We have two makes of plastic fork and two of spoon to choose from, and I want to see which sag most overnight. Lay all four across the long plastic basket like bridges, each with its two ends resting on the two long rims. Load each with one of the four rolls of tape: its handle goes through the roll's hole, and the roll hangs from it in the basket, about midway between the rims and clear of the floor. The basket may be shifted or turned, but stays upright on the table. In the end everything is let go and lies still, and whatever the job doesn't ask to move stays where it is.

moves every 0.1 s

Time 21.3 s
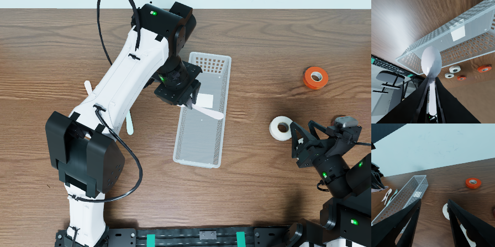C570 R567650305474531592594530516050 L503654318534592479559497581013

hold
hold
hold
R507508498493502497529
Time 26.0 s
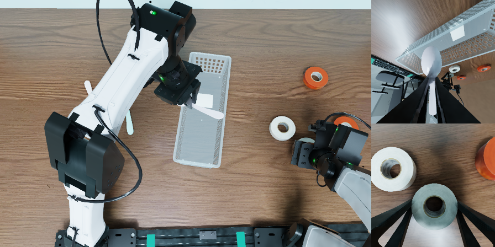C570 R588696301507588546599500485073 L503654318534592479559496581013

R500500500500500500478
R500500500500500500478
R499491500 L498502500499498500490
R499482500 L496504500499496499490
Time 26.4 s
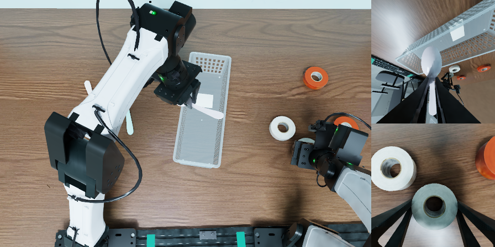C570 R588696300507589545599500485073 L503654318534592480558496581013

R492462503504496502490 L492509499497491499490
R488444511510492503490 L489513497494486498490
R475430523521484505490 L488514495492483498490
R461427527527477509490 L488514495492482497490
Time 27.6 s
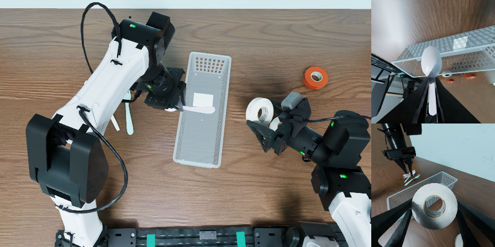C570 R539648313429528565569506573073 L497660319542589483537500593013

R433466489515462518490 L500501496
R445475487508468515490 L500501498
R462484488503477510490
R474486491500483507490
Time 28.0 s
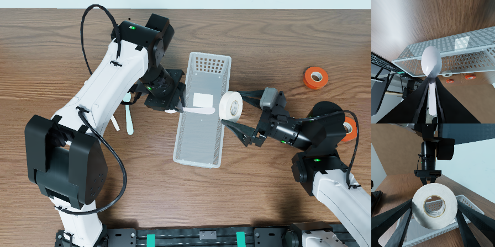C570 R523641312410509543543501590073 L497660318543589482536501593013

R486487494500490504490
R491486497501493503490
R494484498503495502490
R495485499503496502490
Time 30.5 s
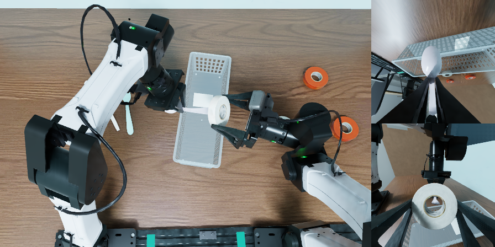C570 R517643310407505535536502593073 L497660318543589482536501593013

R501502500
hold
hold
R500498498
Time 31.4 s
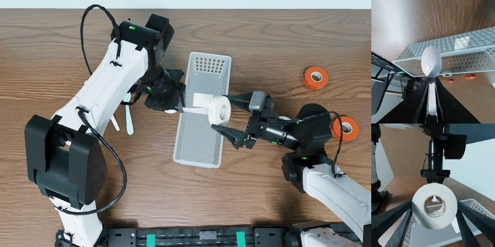C570 R517644310407506536537502593073 L497660318543589482536501593013

R496502502
R495503503
R494505505
R493508507
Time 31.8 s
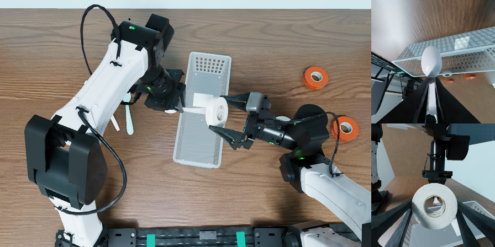C570 R516644310407505535535501594073 L497660318543589482536501593013

R493509508
R492509508
R488511509
R483513510
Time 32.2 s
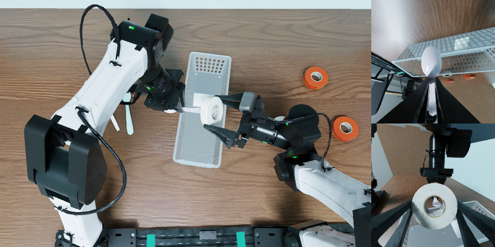C570 R513647311407506537537501593073 L497661318543589482536501593013

R480516512
R478516513
R479519514
R481520514
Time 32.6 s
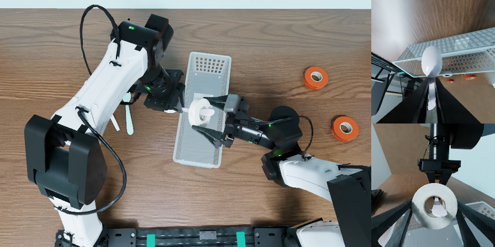C570 R506653313407506536536500593073 L496661318543589482536501593013

R487519513
R490515511
R494507510
R496503508
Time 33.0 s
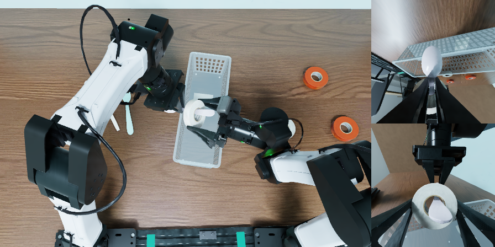C570 R504658314407507537537501593073 L496661318543589482536501593013

R497500506
R497500506
R497500506
R497500506
R497498505
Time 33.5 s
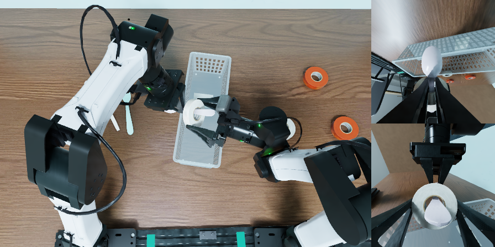C570 R503658315407507537537502593073 L497661318543588482536502593013

R498497503
R499498502
hold
hold
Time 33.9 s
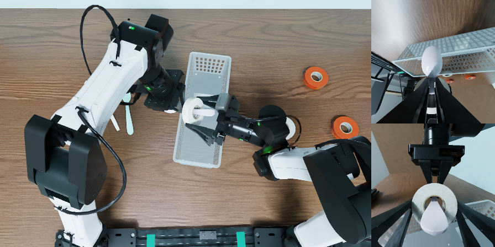C570 R503658316407506537537502593073 L497661318543588482536502593013

hold
hold
R500500500500500500520
R500500500500500500520
R500500500500500500515
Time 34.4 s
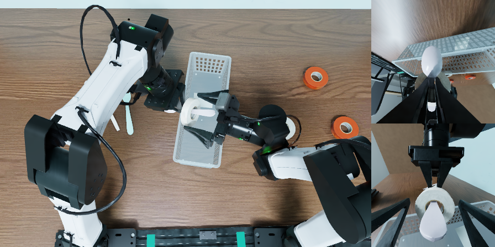C570 R503657316407506537537502593091 L497661318543589482536502593013

hold
R501502499
R500502499
R507502497
R514501494
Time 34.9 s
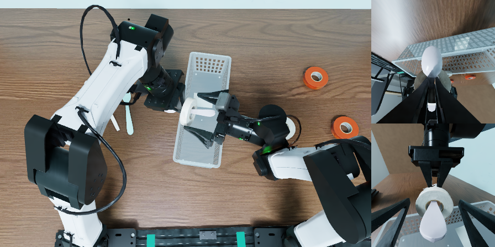C570 R503657316407506537537502593091 L497661318543589482536502593013

R526501488
R537500483
R546492481501503500500 L501494500500500503490
R550488479502506500500 L502489500500499505490
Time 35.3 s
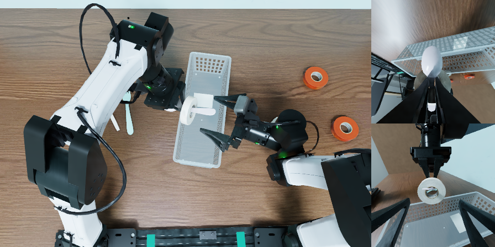C570 R515657314409507541542504591091 L497659319543589484535500594013

R550485481502511500500 L507487502502495517490
R549485483502513500500 L513491500502491530490
R542488486502513500500 L517507502506487536490
R536491488501511499500 L513526505509483539490
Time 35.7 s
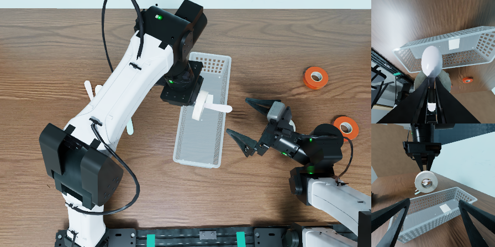C570 R531651311417505556556503583092 L505651318523597493531500595013

R521498490500506499500 L500534506506483532490
R510500492 L492532507504486523490
R503505492 L488523507502491515490
R502506493 L488518504500494510490
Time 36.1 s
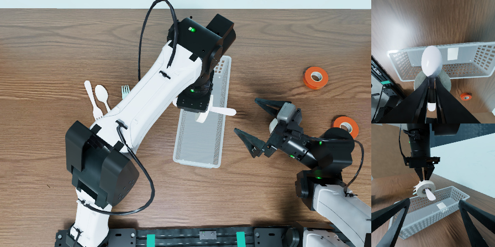C570 R535649310419505559559503581092 L506656319505600500521499598013

R502506493 L491517502499497508490
R502506493 L493517501498498507490
R502503495 L493517500497499506490
R501501497 L494517500497499506490
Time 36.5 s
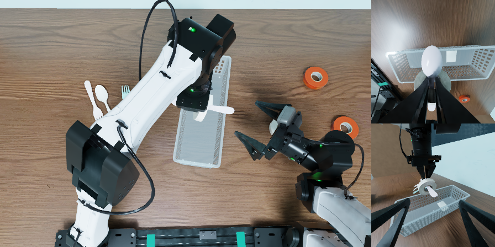C570 R535650309419506559559502581092 L505656320503600501519498598013

L495516499497499505490
L496513498497499504490
L498506499
hold
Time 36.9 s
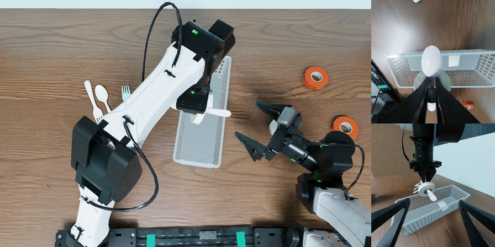C570 R535651309419506558559502581092 L503660319498600498518502598013

hold
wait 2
L501504497500501498490
L501509496
L500517492499501497490
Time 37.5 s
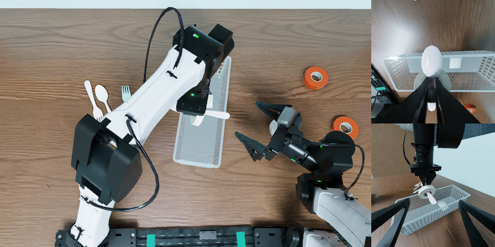C570 R535651309419506558559502581092 L503665319497600497518503598013

L501518491500501496490
L502517491501501495490
L502513493502501495490
L505505497502501495490
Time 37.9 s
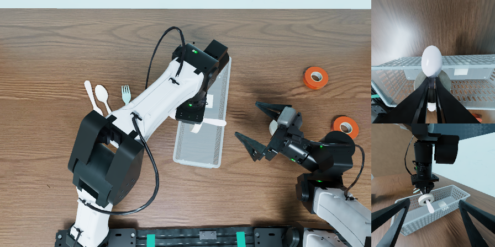C570 R535651309419506558559502581092 L503675318498600497518503598013

L506504499501501496490
L506503499500501497490
L505503498500501497490
L505503497
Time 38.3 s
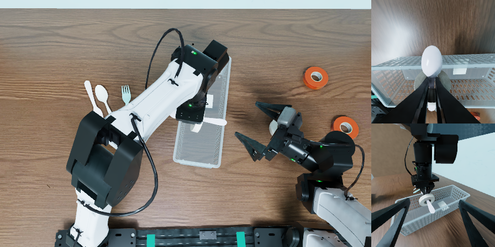C570 R535651309419506558559502581092 L503675319499600499518502598013

L504503497
L504503496
L504503496
L504502497
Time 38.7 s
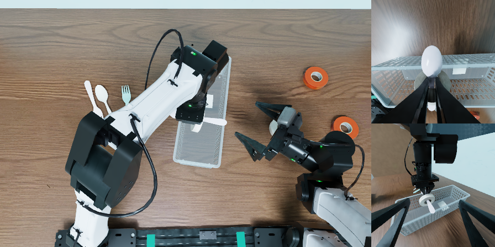C570 R535651309419506558559502581092 L503675319500600499518501598013

L504502497
L504502497
L504502497
L503502497
L503502497
L503502497
R504501503498502500500 L503502497498501499530
R508503506497504499500 L503502497498501499530
R518505515494508497500 L501495497498501499520
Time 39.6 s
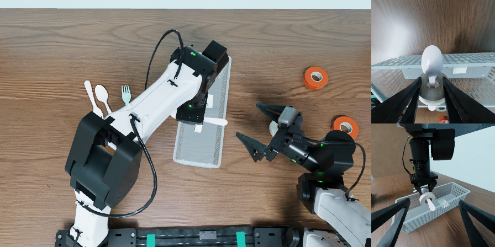C570 R536652309420508559560506580092 L503675319501600499518501598041

R526505523492511495500 L499487499
R540503536491516491500 L496477501
R550501546491520487500 L495467505
R559503553489523484500 L488469511503508499500
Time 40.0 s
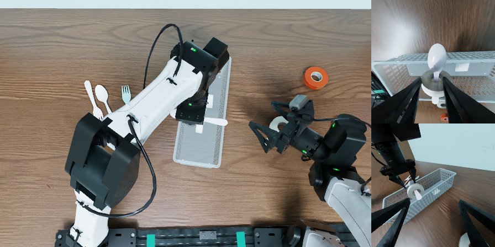C570 R549660317433529568574522564092 L503671317501600495519504598041

R564509556486524482500 L480475514503514498500
R568514558484526482500 L459480519501528497500
R570516558482527481500 L442480525501539496500
R572518558480527481500 L431479528501551494505
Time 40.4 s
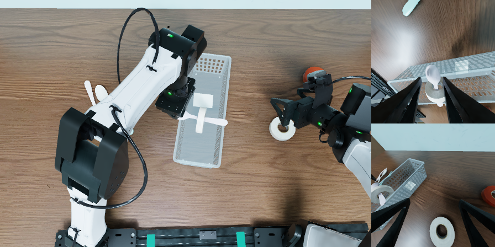C570 R566665331453552571588523541092 L494670321502600492537507593041

R574518557479528481500 L427478527501559493505
R574518556479528481500 L427481526501564493506
R573519553478528482500 L429487529502567492500
R566517547481526484500 L437508525501561494500
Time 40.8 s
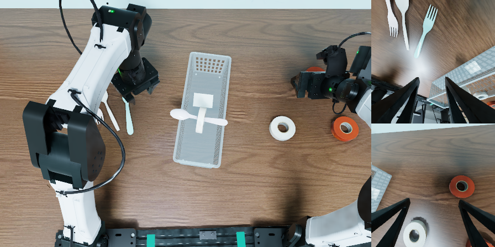C570 R588674348485580558599513508092 L467667330505599487583504555049

R560514541484524486500 L445525521500555496500
R547509531489519489500 L463530512500540499500
R537506525492515491500 L476531506500527500500
R524503516496510494500 L485520500499515502500
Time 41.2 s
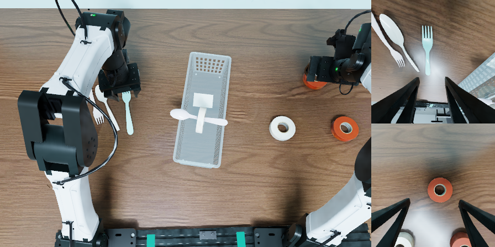C570 R600678356502588547600503491092 L458677334504599485598499521049

R515501512499507496500 L488509500499508502500
R509501509500505497500 L488501501500504503500
R507500509500503498500 L489499502500502503500
R506501509 L489499502500501503500
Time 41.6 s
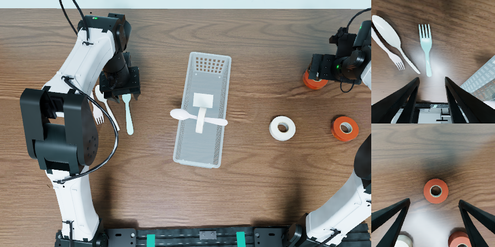C570 R602678357505589546599501487092 L458678333504599484599498516049

R504501509 L489499502
R503501506 L490498502
R502500504 L493498502
R500499503 L497498503
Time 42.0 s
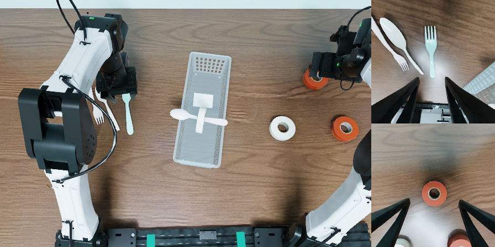C570 R604678358506589546599500486092 L455679333502599484599501516049

L500498503
L501497503
L501497502
L501498501
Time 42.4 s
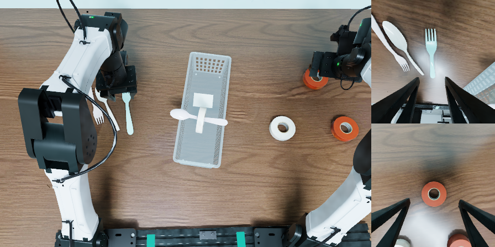C570 R604678359507588546599500486092 L455679334501599485599501515049

hold
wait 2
R500505501 L500505498497499499495
R500510502 L499510496494499499495
R499522503 L498523495490499498491
